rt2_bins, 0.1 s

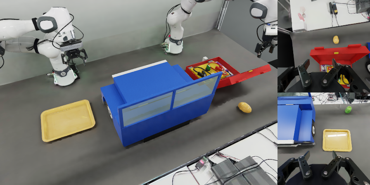R 313 -417 334, 34 0 -94, 0 -100 0, 84. L 727 693 365, 15 15 -98, -5 -99 -16, 85. Camera 1335 -459 1077, -64 29 -71, 41 91 0

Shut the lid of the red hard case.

0 128 128 128 128 128 128 0 131 132 124 125 126 130 0
